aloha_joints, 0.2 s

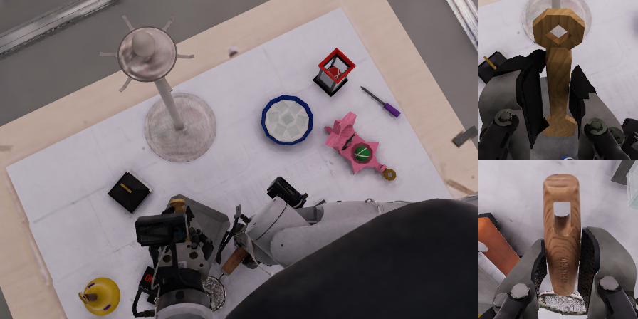R joints -62 -67 20 -93 90 43 -57, 251 -7 35, 10 20 -97, -90 -39 -18, 23. L joints 95 -56 -42 -123 76 35 -25, 331 70 224, 82 -30 -49, -33 -94 1, 14. Camera 195 35 1134, 19 -10 -98, -45 -89 0
[1.656, -0.983, -0.731, -2.140, 1.324, 0.608, -0.433, 0.11, -1.088, -1.164, 0.344, -1.619, 1.571, 0.749, -0.990, 0.19]

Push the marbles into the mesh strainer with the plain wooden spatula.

[1.656, -0.984, -0.731, -2.140, 1.324, 0.608, -0.433, 0.00, -1.064, -1.166, 0.343, -1.602, 1.579, 0.755, -0.980, 0.07]
